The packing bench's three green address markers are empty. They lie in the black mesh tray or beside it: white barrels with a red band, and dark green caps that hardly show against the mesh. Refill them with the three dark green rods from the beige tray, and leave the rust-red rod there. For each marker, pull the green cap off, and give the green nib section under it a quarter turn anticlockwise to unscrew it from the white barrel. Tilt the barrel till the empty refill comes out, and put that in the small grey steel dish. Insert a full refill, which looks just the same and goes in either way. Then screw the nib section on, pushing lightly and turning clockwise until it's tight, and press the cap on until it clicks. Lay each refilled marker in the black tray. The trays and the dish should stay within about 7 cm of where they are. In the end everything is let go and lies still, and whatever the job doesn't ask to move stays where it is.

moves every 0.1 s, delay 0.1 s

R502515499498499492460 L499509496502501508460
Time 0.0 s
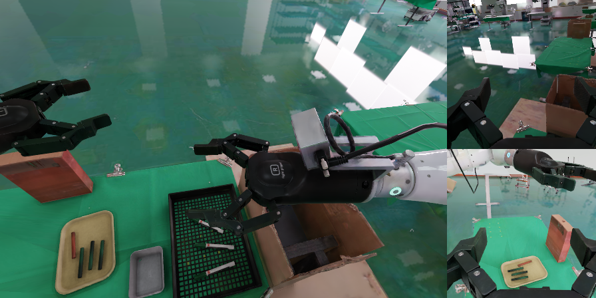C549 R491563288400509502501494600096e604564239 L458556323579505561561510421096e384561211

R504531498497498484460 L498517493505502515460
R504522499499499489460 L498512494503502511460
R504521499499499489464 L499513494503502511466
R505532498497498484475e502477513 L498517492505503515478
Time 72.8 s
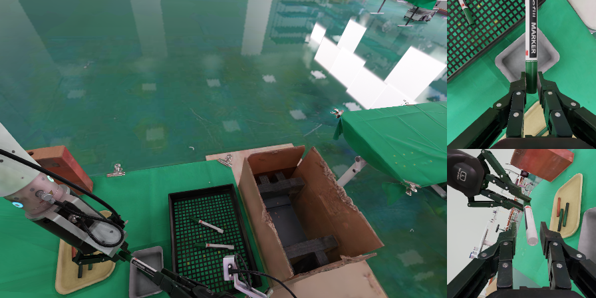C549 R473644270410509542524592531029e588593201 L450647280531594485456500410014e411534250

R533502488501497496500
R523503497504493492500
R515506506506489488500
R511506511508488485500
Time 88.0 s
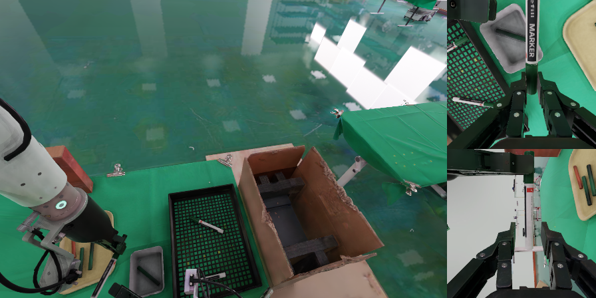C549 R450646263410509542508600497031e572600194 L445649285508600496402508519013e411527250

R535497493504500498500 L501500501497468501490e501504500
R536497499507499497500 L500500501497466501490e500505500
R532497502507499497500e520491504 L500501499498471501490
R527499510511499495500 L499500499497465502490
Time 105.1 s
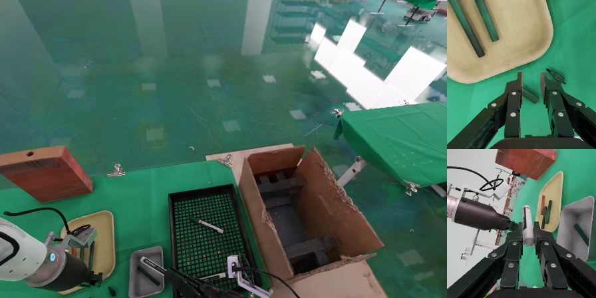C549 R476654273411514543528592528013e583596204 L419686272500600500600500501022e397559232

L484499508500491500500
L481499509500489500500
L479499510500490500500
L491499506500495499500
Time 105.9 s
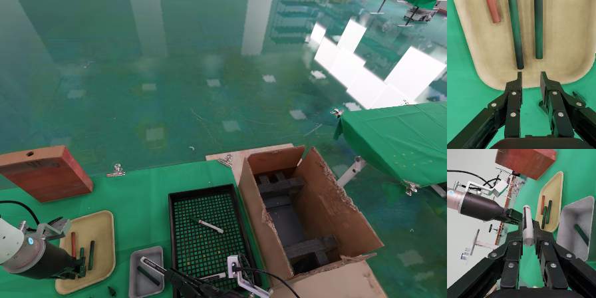C549 R476654273411514543528592528013e583596204 L406686277499600500597501524022e397558232

L495499505500497500500
L494500504500496500500
L494499504500496500500
L494499504500497499500
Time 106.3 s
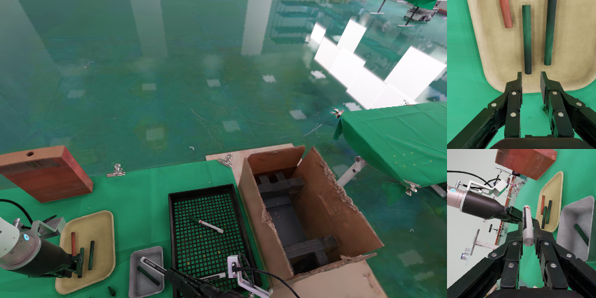C549 R476654273411514543528592528013e583596204 L403687278499600500596501529022e398558233

L498499503
hold
L501499502
hold
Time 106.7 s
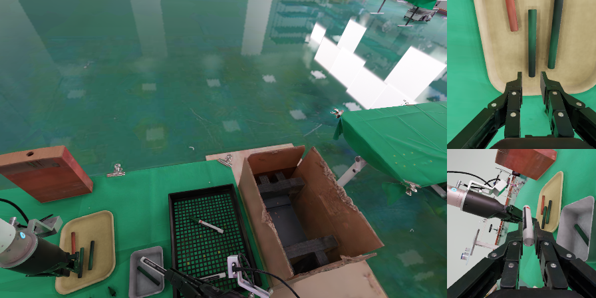C549 R476654273411514543528592528013e583596204 L402686279500600500595500531022e399558234

hold
hold
hold
R502515501498499495490 L500510501501499501500
R503530502496498490490 L499520503
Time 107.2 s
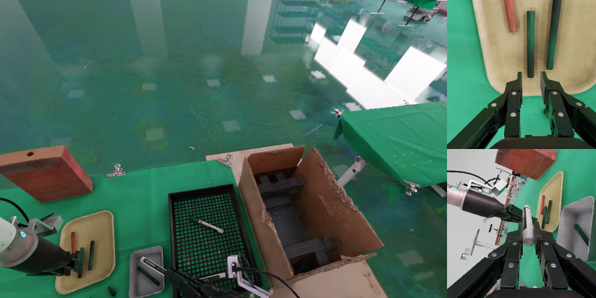C549 R476655273411515543529592528013e584596204 L402687280500600501595500532022e399558234

R503526501497498492490 L499518501501500501500
R503526501497497491490 L500512501
R503534500495496489490 L500512500
R504524502497497492490 L499509499
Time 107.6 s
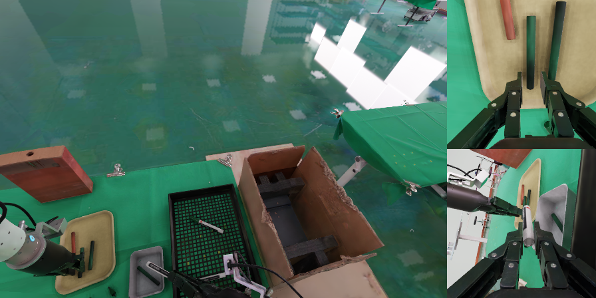C549 R477667273413529539540589523013e586594208 L402693281499600502595501532022e402561234

R501512505498495490490 L501505500
R498507507497491487490 L501504501
R501503513498489485490 L501503499500500500478
R503502515499489485490 L500502500500500500478
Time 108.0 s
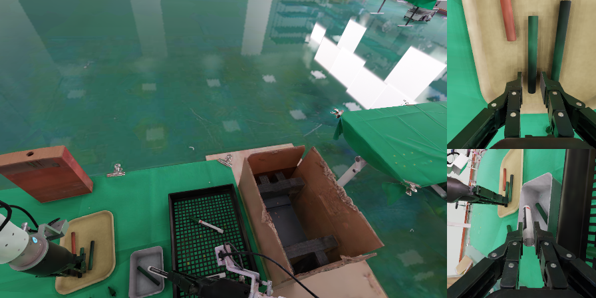C549 R476672275415544528551584521013e591588220 L402695280499600502595501532017e403563235

R501498516499489485490 L499501500500500500489
R501498516499488485490 L499501500500500500493
R502497513502492491490 L499501500500500500493
R501497509503497497490 L500501500500500500493
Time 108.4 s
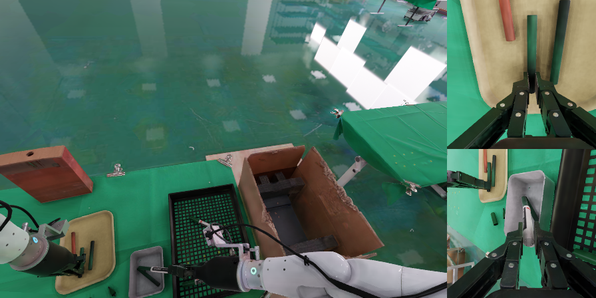C549 R476672279422561514562574526013e592573244 L402695280499600502595500532008e403562235

R500501498 L500487500
L500473500
R506492499500500502490 L496466500
R513485498501500504490 L495467498
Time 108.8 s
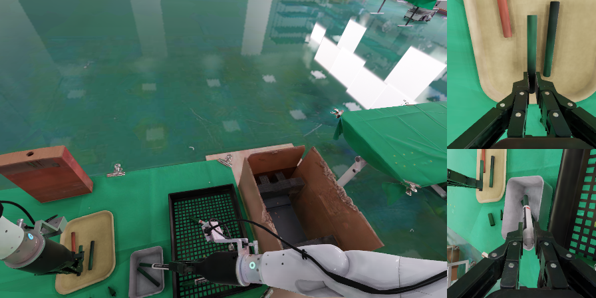C549 R476671280422561513562573528013e592571246 L403688281500600502595500532008e400559234

R519484498500501504490 L496481499500525501493
R519484498500501504490 L497495499500548501493
R507483496502504509490 L499500498499552501493
R498483493503507513490 L499500501500552501493
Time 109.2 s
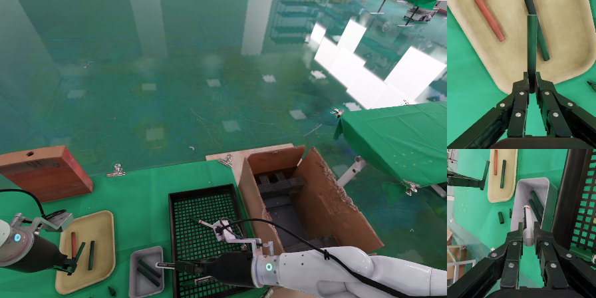C549 R481663280418555516557577530013e598572239 L402682280499600502599501485008e396555233

R495486487501508514490 L499500501500553501493
R493485489502509515490 L500500500500553501493
R491484488502509515490 L500499501500552501493
R490484487502508515490 L500499501500552501493
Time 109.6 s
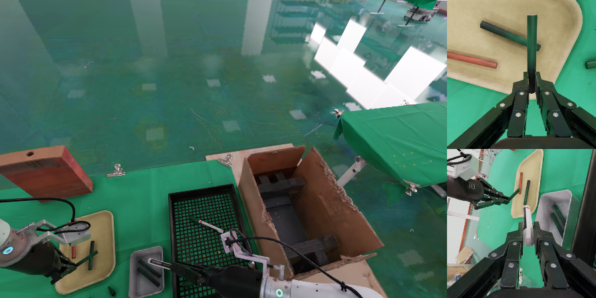C549 R479656277411536528544585530013e598582221 L402682280499600502555502417008e396554234

R490483490502507515490 L508489505499535501493
R490484492502507514490 L518478508499518502493
R491486495502505510490 L520478509500512502493
R482487500501504508490 L517479506500512502493
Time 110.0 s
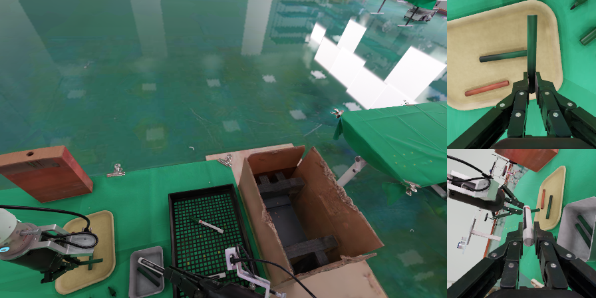C549 R475650273409518538530590531013e590592208 L407676282498600502513502401008e397550236

R475485507501504507490 L517476507500514503493
R476487505501503506490 L517478508500512502493
R489494503500501503490 L517479507500512502493
R497498501 L518476507500514502493
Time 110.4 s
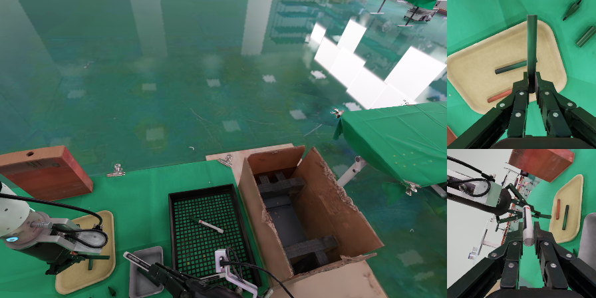C549 R467646274410509542524592531013e583596205 L414667285496600502495502400008e399545240

R500499501 L518479508500512502493
L517479507499511502493
L518478506499513502493
L517479507500511502493
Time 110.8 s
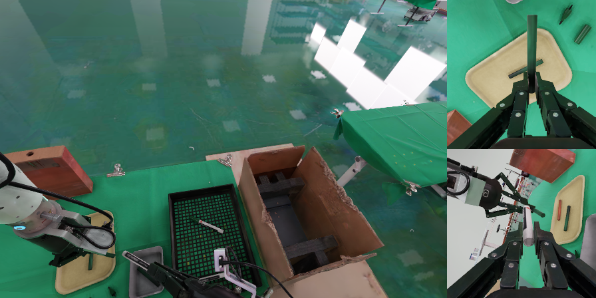C549 R467645275410509542523592531013e583596205 L421658288493600503477501403008e403540244

L509489503500506501493
L508491502500506501493
L508490502500506501493
L509489504500506501493e508484507
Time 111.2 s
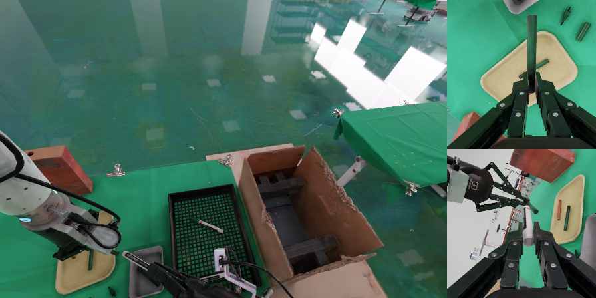C549 R467645275410509542523592531013e583596206 L426652289492600504467501406008e406536247

L506491502499505501493e507484506
L506493503500504500493
L505495503500503500493
L505495502500503501493
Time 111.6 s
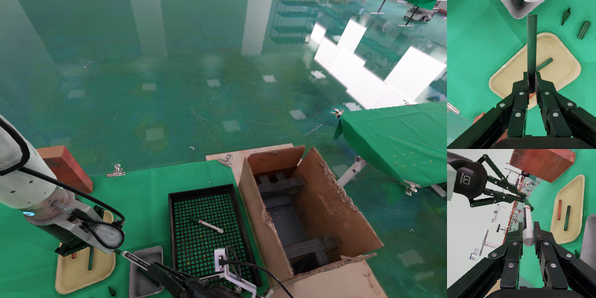C549 R467645275410509542523592531013e583596206 L429649290491600504461500408008e408532249

L505494502500503501493
L504494501500503501493e505489503
L502496501e503489502
L502499501
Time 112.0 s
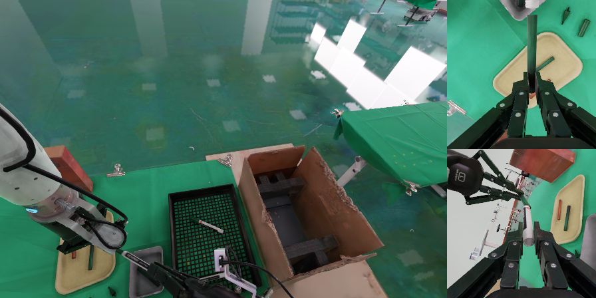C549 R467645275410509542523592531013e583596206 L430647291490599505457500410008e410529250

hold
hold
hold
L503499499
L506499497
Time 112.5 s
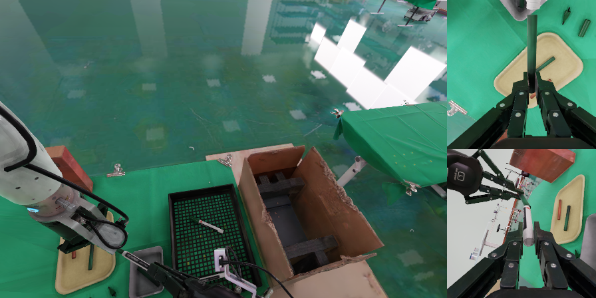C549 R467645275410509542523592531013e583596206 L431647291490599505457500410008e411528250

L507499497
L505499497
L503499498
L503499498
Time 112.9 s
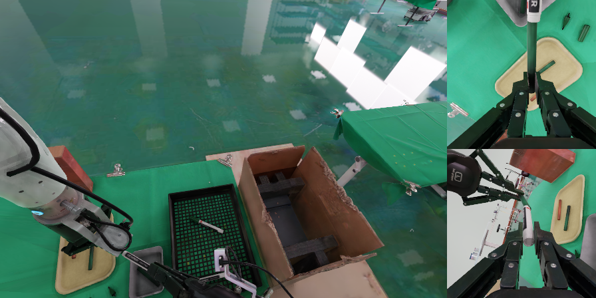C549 R467645275410509542523592531013e583596206 L433647290491599505457500410008e411528250

L502498498e502492501
L502497499e501491501
L503499500499500497493
L503502499497500494493
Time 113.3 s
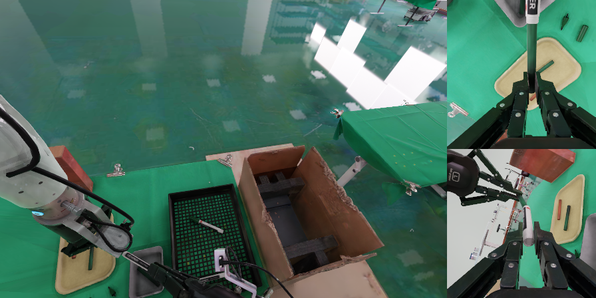C549 R467645275410509542523592531013e583596206 L434646289491599504457500410008e411526250

L502505499496499491493
L503507498496499490493
L502507498497498492493
L504505498497498494493
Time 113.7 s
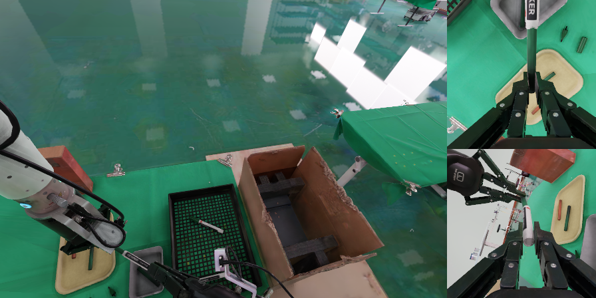C549 R467645275410509542523592531013e583596206 L435648289502600499456500410008e409529249

L506503497497499495493
L507503496498500495493
L505502497
hold
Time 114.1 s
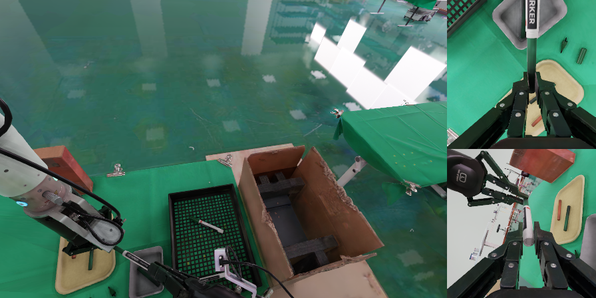C549 R467645275410509542523592531013e583596206 L437649288509599496456500410008e408531249

hold
hold
L508500497
L516499493
L520498491
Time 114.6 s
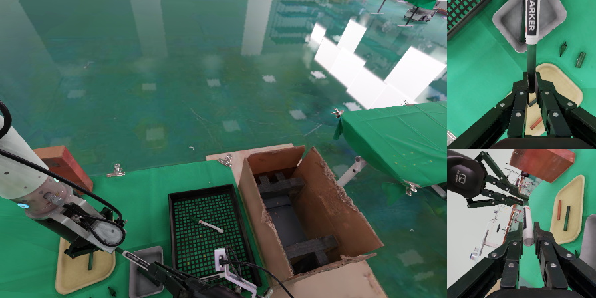C549 R467645275410509542523592531013e583596206 L440649286510599496457500409008e408532249

L519498492
L510499496500501501519
L502499500500501501519
L498499501500500501515
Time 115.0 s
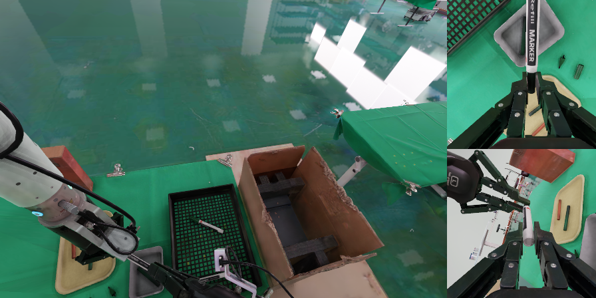C549 R467645275410509542523592531013e583596206 L446649284510599496457500410017e409531249

L498500500
hold
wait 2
R510499496 L485503505
R520498491 L472506510
